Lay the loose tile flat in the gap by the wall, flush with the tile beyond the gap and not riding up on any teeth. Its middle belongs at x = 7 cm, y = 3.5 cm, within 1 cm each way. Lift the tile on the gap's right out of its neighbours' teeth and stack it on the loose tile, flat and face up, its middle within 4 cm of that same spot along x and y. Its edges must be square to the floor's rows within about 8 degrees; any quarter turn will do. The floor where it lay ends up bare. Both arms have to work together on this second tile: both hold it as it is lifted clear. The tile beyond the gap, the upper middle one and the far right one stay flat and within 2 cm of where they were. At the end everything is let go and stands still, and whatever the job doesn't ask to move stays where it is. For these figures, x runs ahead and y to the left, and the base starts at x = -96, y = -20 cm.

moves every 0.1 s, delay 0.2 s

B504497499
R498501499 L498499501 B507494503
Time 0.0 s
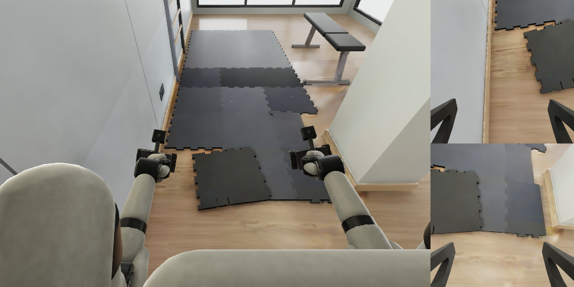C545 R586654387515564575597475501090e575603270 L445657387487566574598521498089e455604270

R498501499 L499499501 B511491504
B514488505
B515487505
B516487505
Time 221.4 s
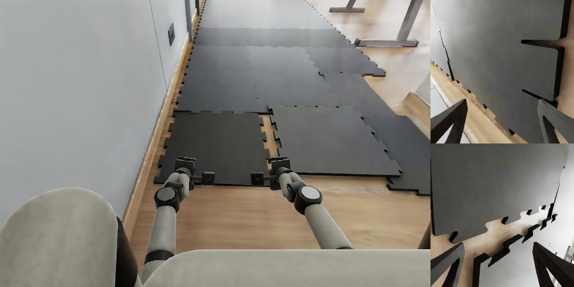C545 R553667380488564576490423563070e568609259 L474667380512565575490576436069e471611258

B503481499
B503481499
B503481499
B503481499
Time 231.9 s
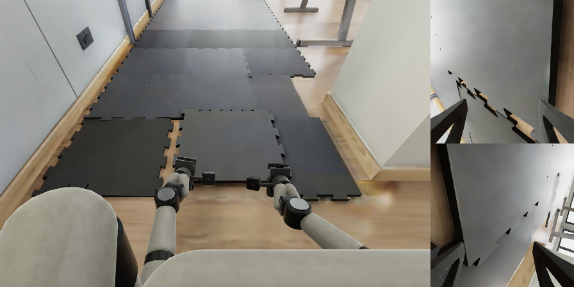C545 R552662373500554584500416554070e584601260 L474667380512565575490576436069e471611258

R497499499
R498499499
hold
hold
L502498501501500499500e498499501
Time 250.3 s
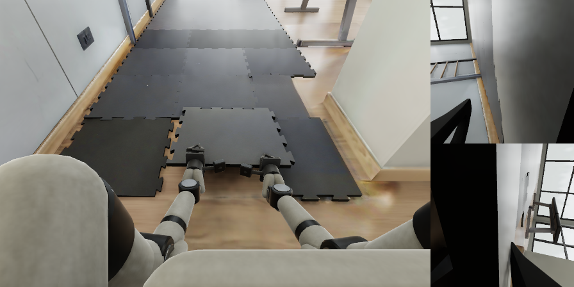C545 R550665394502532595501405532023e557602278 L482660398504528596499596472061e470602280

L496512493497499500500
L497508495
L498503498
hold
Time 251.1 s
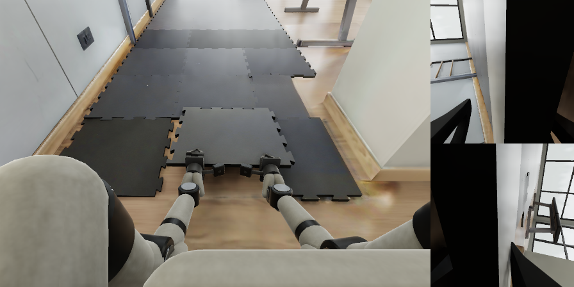C545 R550665394502532595501405532023e557602278 L481664396504531595499595469047e470602280

L500499500500500500474
L500498501500500500478
L500498501500500500478
L500498500500500500478
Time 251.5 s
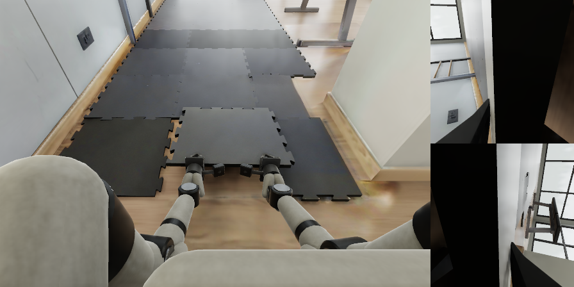C545 R550664394502532595501405532023e557603278 L481664396504532595499595468023e470602280

hold
hold
hold
hold
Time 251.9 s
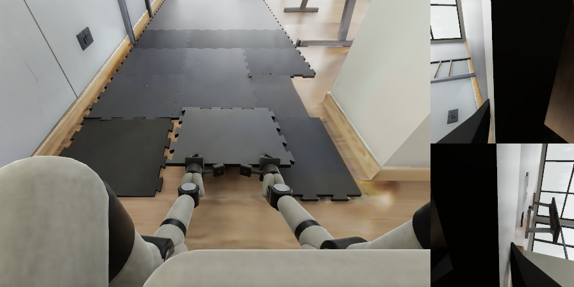C545 R549664394502532595501405532023e557603278 L481664396503532595499595468023e470602279

R500491501503500500490 L499492500503500500490
R501482502506500500490 L499485501506500500490
R500477502508500500490 L499479502507500500490
R501476501508500500482 L499481500507500500481
R501474500510500500484 L499476500509500501483
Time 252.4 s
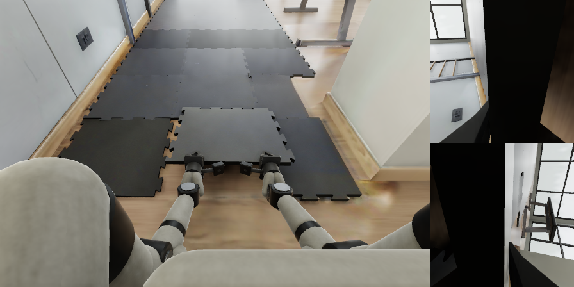C545 R549659395501526596501404526017e557604275 L481659396503526596500596474017e469604277

R501465502514500500484 L499470501512500500484
R501455507517501499484e496503493 L499460505515499500484e505504492
R500448510518501499490e494502495 L501451508518500500490e507503495
R499449509516502499490 L497452511516501500490
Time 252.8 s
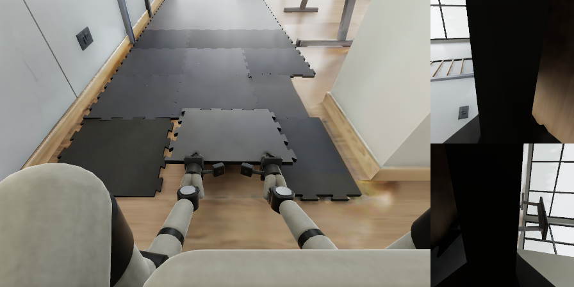C545 R549656391502520598500402520017e557606271 L481656393504521598500598479017e468606272

R495446511515502499490 L493450515515502500490
R491443512515503499490 L490446519514503500490
R490438514516503499490 L488441521515503500490
R493441516516502499490 L491444520515502500490
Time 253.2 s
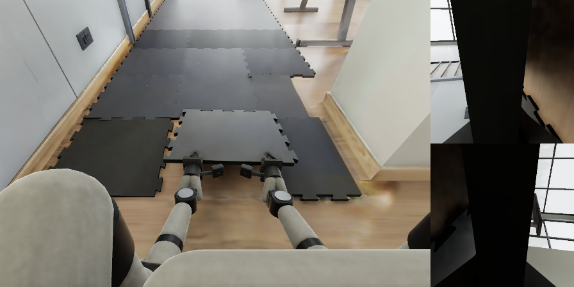C545 R548655389504518598501402518017e556608267 L480654392507519598499598481017e468607270

R497446518515501499490 L495450518514500500490
R499451518514500498490 L498455517513500500490
R499452517514500498490 L498456517513500500490
R499451517514500498490 L498456517513500500490
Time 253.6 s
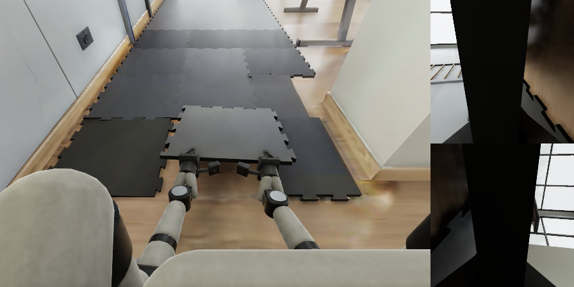C545 R546652388506517598501401517017e554609265 L478651393508517598499599483017e466607269

R499451518514500499490 L498456516513500500490
R500456516513500499490 L498459515512500500490
R499467513509500499490 L497471511508499500490
R500484506504500499490 L498488504504499500490
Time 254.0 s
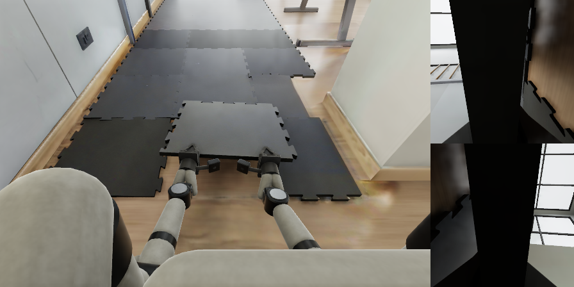C545 R546642392506506600500400506018e554608266 L478642397509507599499600493017e466606271

L499503498
R501508496 L499510495
R500506497 L499508496
L499502499
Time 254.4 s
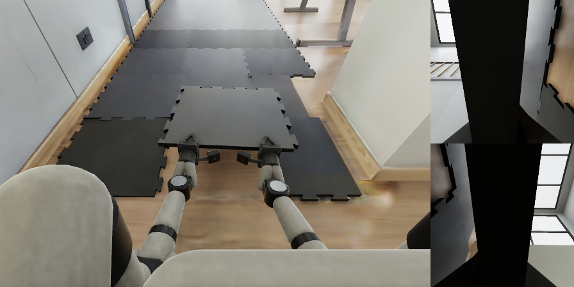C545 R546640393506504600500400504018e554608267 L478640397508505600500600495017e466606272

R500496502 L499497502
R501494502 L499496502
R500494502 L499496502
R501495502 L499496502
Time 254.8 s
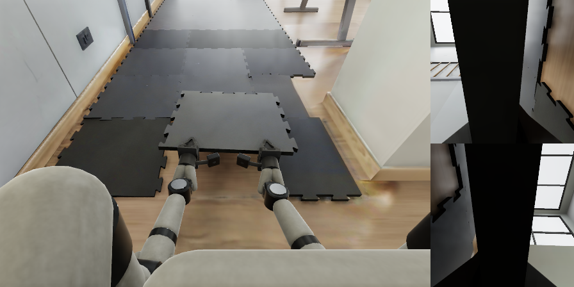C545 R546641392506506600500400506018e554608267 L478641397508506599500600494017e466606271

R501495502 L499497501
R500496501
R500497500
R500498500
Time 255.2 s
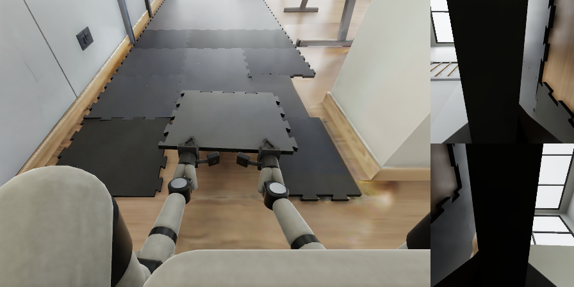C545 R546640393506505600500400505018e554608267 L478640397508505600500600495017e466606271

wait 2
B500505501
B499510501
B499515501
B499518501
B498519501
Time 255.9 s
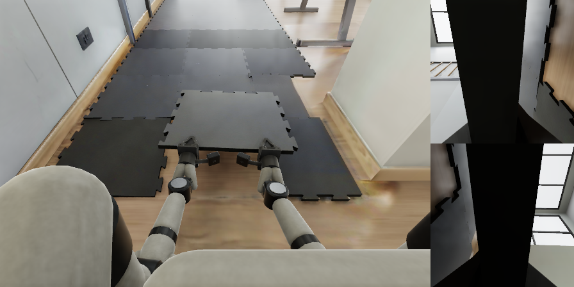C545 R546640393506505600500400505018e554608267 L478640397508505600500600495017e466606271

B498519501
B498520501
B498520502
B498520502
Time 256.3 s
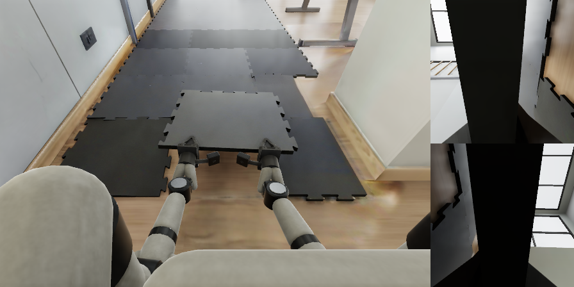C545 R546640393506505600500400505018e554608267 L478640397508505600500600495017e466606271

B497520502
B497519502
B497519501
B497519501
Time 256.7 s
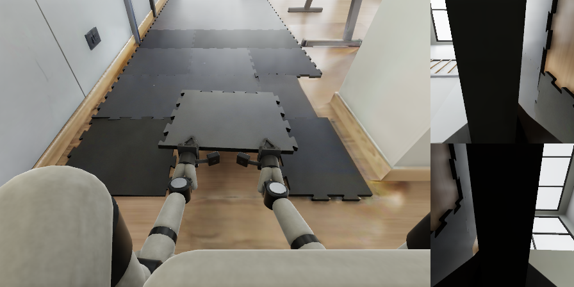C545 R546640393506505600500400505018e554608267 L478640397508505600500600495017e466606271

B498519502
B498519502
B498520502
B497520501
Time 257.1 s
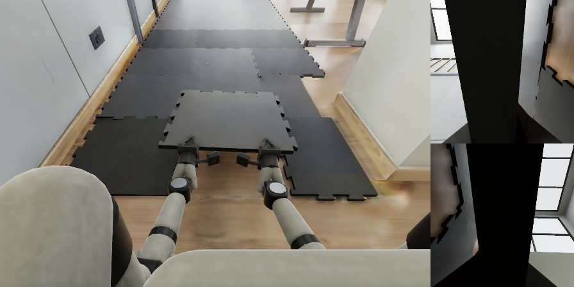C545 R546640393506505600500400505018e554608267 L478640397508505600500600495017e466606271

B497520501
B497520501
B497519502
B498519502
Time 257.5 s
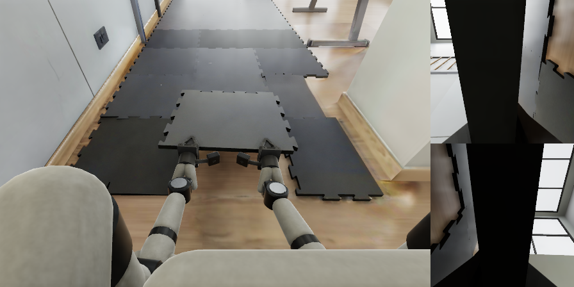C545 R546640393506505600500400505018e554608267 L478640397508505600500600495017e466606271

B498519502
B498519502
B497519501
B497520501
